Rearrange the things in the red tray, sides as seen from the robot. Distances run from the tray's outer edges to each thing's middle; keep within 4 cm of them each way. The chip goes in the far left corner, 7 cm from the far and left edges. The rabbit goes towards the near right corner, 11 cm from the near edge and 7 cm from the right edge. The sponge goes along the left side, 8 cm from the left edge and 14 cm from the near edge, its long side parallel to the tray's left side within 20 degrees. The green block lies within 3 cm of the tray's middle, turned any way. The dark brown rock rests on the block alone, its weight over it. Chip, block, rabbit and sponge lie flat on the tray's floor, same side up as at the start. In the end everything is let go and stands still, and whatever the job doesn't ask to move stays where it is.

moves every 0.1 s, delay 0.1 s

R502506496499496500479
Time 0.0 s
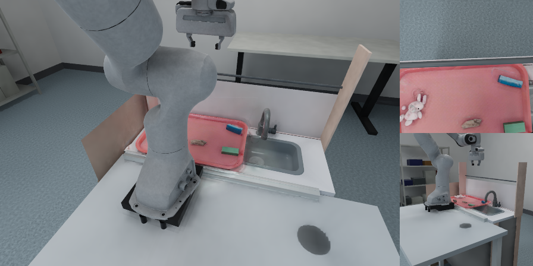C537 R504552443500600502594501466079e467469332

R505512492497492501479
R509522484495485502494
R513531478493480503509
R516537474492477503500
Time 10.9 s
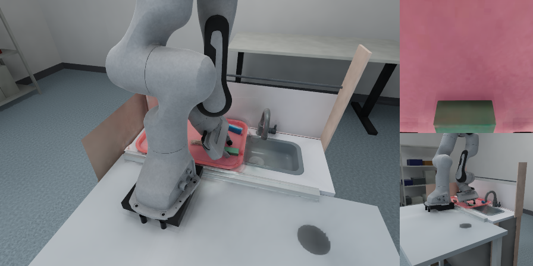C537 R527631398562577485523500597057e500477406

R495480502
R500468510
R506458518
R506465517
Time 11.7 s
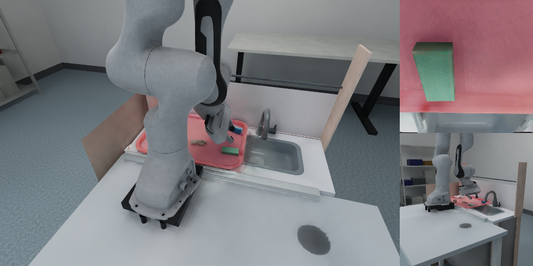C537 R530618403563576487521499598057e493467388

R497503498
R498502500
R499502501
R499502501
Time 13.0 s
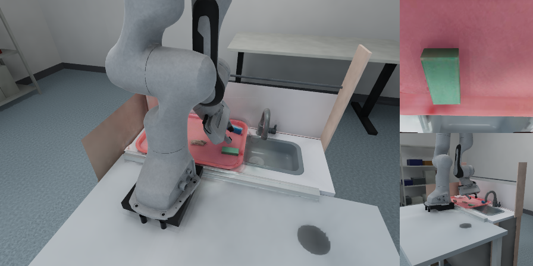C537 R528618403562577485523500597057e493467388

R502501501
R502501501
hold
hold
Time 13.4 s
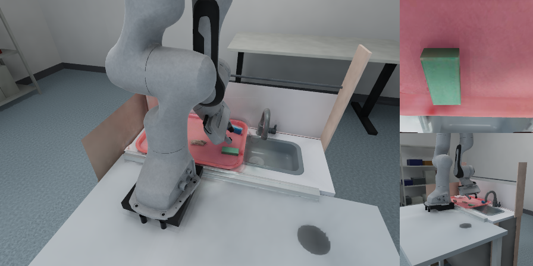C537 R529619403562577485523501597057e493467389

hold
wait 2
R500501499502499504500
R500502498502499509500
R500503497503498516500
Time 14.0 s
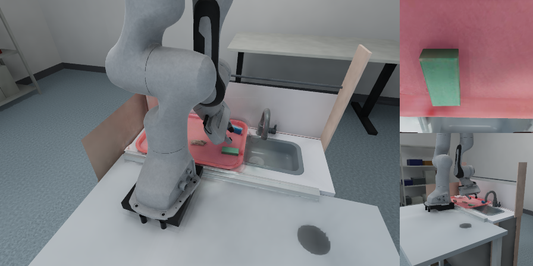C537 R528619403561578485523501597057e494468389

R503504495504498521500
R505504492504497524500
R507504491504496525500
R506505490504496526500
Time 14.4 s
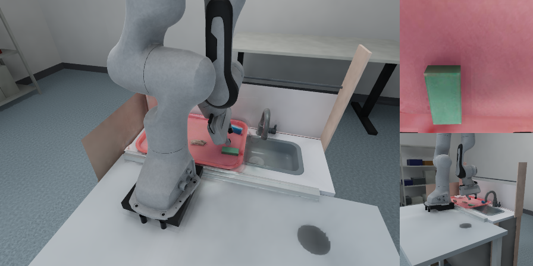C537 R527621402544589490523500597057e497468387

R505506491503495526500
R504507491503494526500
R503508492504494526500
R502510492504494526500
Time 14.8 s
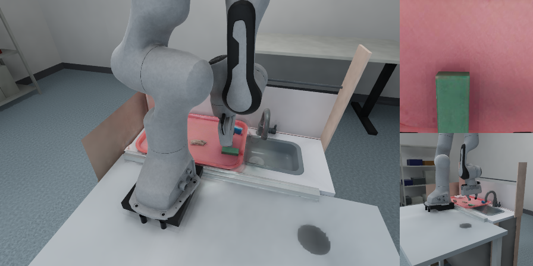C537 R528621400519598495521501598057e505471387

R502510492505494526500
R501515494505494526500
R500519495505494524500
R499519497505494519500
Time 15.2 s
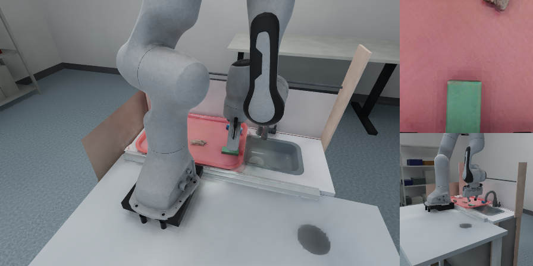C537 R529624398494600500519502598057e517478391

R498518499504494513500
R498514501504495508500
R498509503504496505500
R499505504504496503500
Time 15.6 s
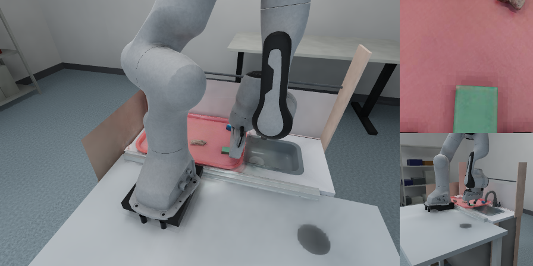C537 R528630396481598500517503599057e527486393

R500504505504497502500
R501504505504497501500
R502503505504498500500
R502503504503498500500
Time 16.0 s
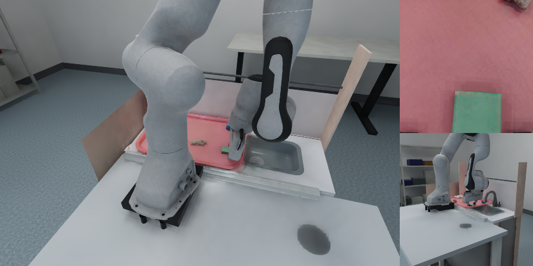C537 R527632396479598500516503599057e530488393

R503501503503498499500
R503500503503498499500e505499489
R503500504503498499500
R504499503503498499500
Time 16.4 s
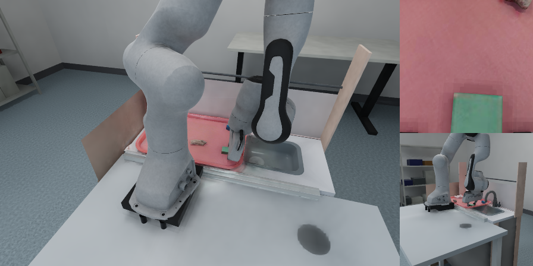C537 R527633397479598501516503599057e531489393

R504498501502498499500
R503498499
R501498500
R500498500
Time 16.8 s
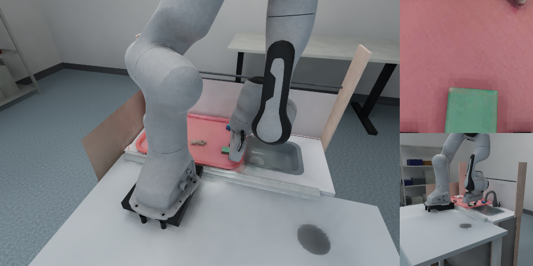C537 R528633397479598503515501599057e532489391

R500498501
R500498500
R500498500
R501498500
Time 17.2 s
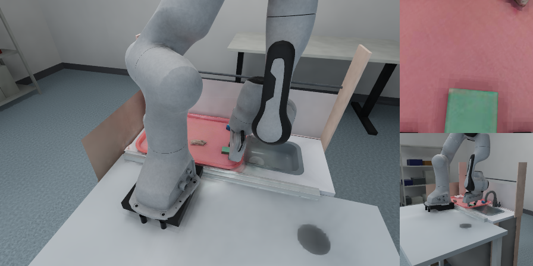C537 R528633397479598502514500599057e532489391

R501497500
R501497501
R500497501
R500498501
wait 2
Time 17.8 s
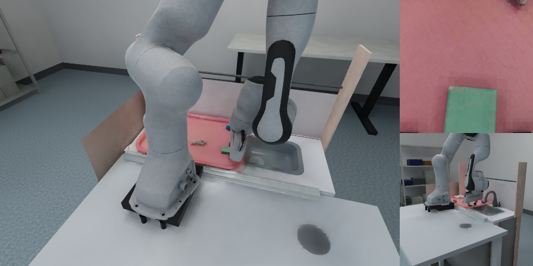C537 R528633397479598503513500599057e532489391

hold
hold
hold
hold
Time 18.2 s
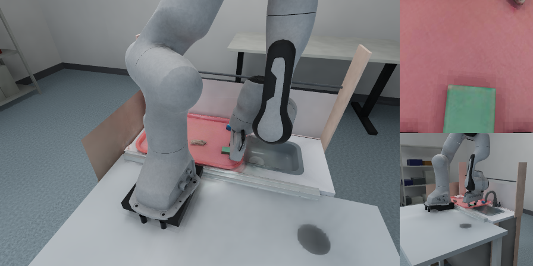C537 R528633397480598503514500599057e532489391

hold
hold
hold
hold
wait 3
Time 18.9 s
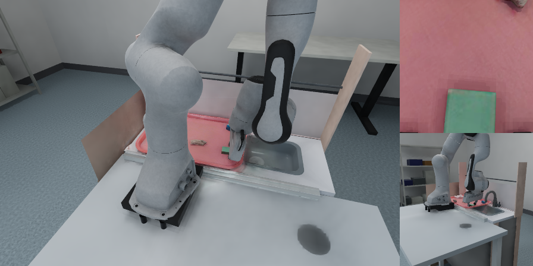C537 R528633397479598502514500599057e531489391

R501500499500500500495
R501500499500500500495
R501500499500500500493
R501500499500500500493
R501500499500500500493
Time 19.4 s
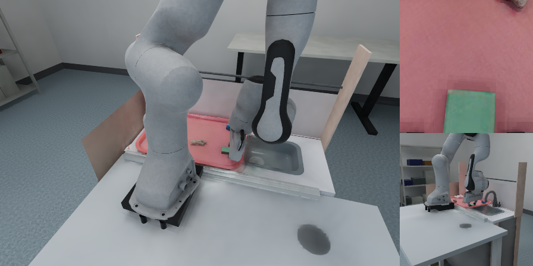C537 R528633397479598502514500599043e531489391

R501500499500500500493
R501500499500500500493
R501500499500500500493
R501500499500500500493
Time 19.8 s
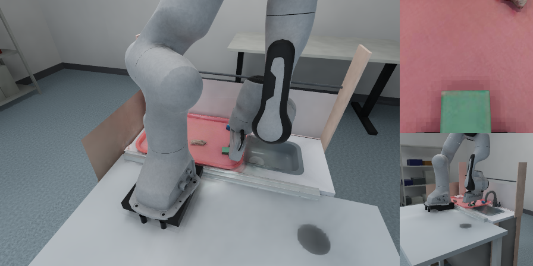C537 R528633397479598502514500599029e531489391

R501500499500500500495
R500500500500500500493
R500500500500500500495
R500500500500500500495
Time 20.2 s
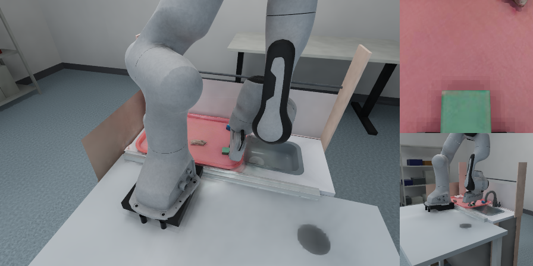C537 R528633397479598502514501599028e531489391

R500500500500500500506
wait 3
R499496501
R497493501
R494487503501499500500
R490481505502499500500
R485480512507499498500
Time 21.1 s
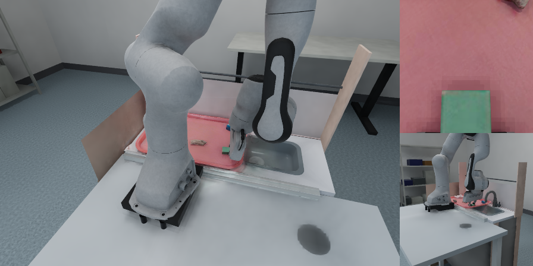C537 R528632397480598502513500599028e530487390

R482480519511498496500
R476481526515495493500
R472482529517492490500
R478486519513494492500e500488421
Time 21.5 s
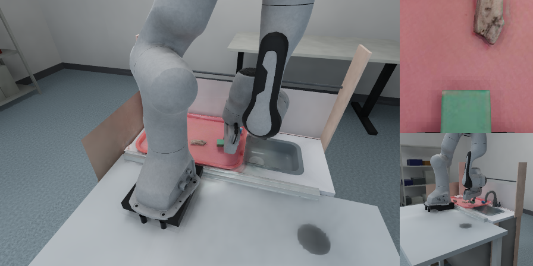C537 R522627404483598511509491599028e528482382

R474483519509490491500e490486448
R470481521505486490500
R475484518502487491500
R473485520497483491500
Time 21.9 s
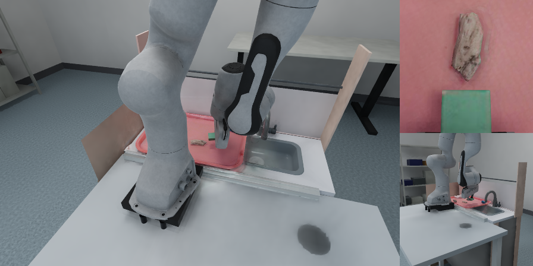C537 R514623409489598519498481598028e526479367

R472486522494481491500
R469493528492479491500
R467499533491477491500
R477500525493483494500
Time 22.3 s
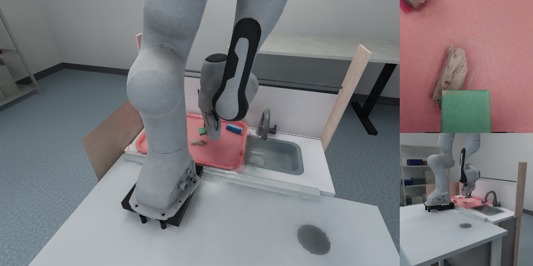C537 R505621416493599512479487597028e518474377

R480507522493483497500
R485511518493484500500
R489512514493486502500e497506522
R488513512492485506500e502507517
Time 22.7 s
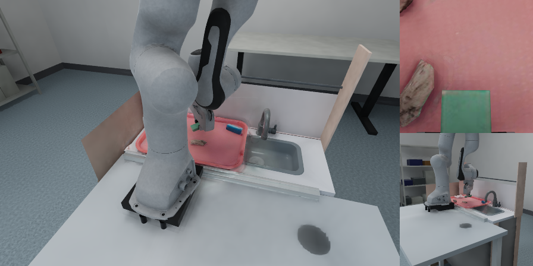C537 R498622424497600504461495592028e510472387

R487514510490483509500
R488517505490483511500
R488519501491484513500
R489520500493488514500
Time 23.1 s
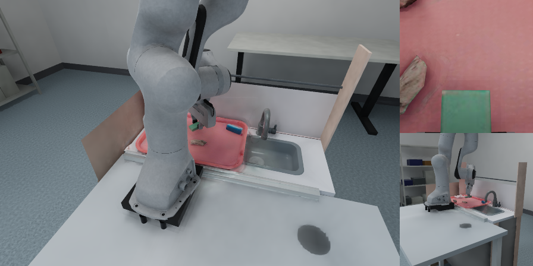C537 R496624426495600494447503585028e508473390

R491518501496492513500
R493518505498496511500
R494517509499498509500
R495516510500499507500
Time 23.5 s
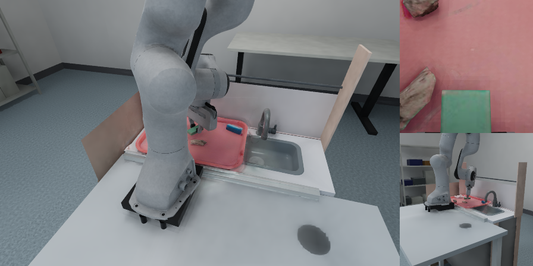C537 R495627424489599487440503580028e514475390

R497515510500500506500
R498514509501499505500
R498513509501499504500
R497512509501499504500e522517505
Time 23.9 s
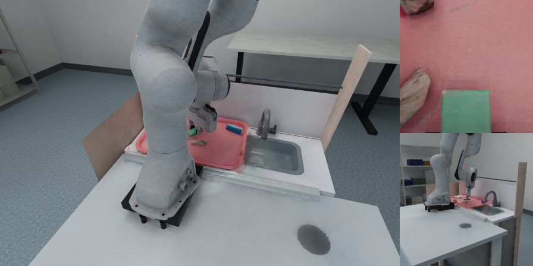C537 R494629424487598486439503579028e517478391

R496510510501500504521e521516504
R496509510501501504521
R497509509501502504514
R498508509501502504500
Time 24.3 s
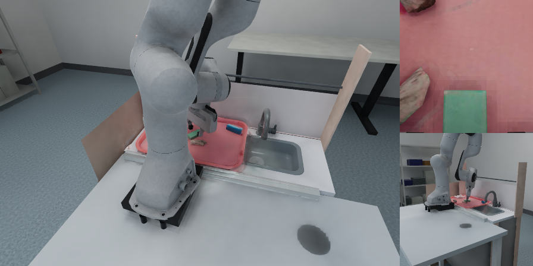C537 R494630424487598486438503578050e518479392

R497508508501502504500
R496506505500501503500
R496504502
R496502500
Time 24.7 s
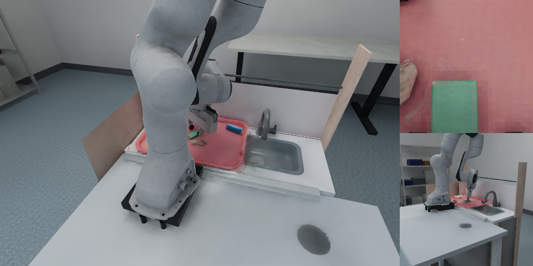C537 R494632426484598487439500579047e521481392

hold
R500498499
R501497499
R502497499
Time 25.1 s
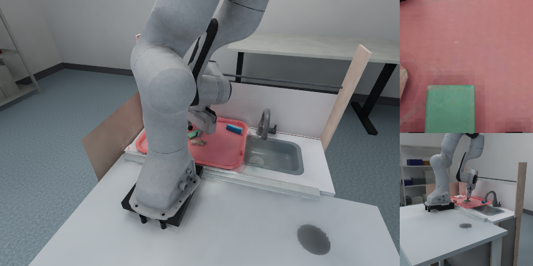C537 R493633426483598487439500579047e523483393

R502497499
R502497499
R502497499
R502497499
R502497499
R502498499
R501498499
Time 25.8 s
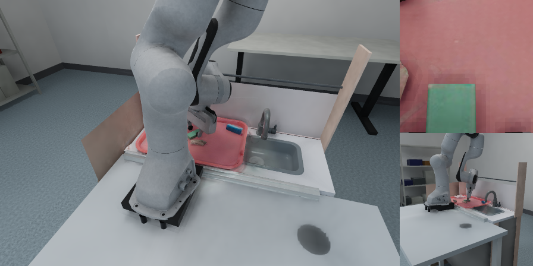C537 R493632426483598487439500579047e523482393

R500499498
R499499498
R498499498
R498500498
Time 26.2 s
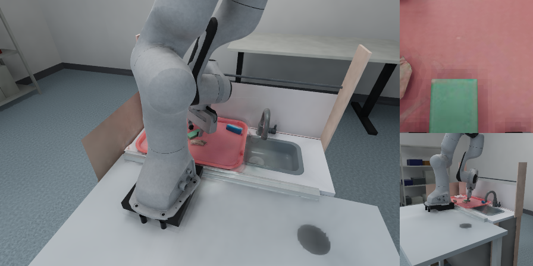C537 R494632427484598487439500579047e522482392

R498500499
hold
hold
hold
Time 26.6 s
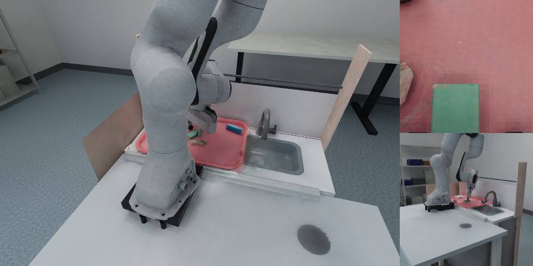C537 R494632426484598487439501579047e522482392

hold
R500496501
R501493501
R502486502
R505480500
R504475500496500499500
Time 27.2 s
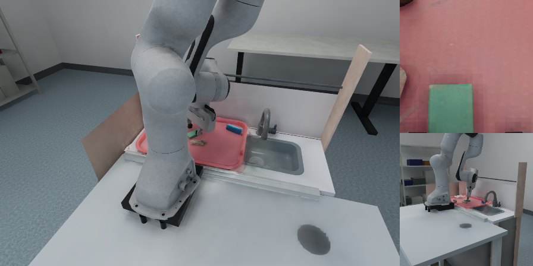C537 R493630428484598487440501580047e520480391

R503471499492501498500
R490475505495500497529
R478480512500499497529
R470486515503499497516
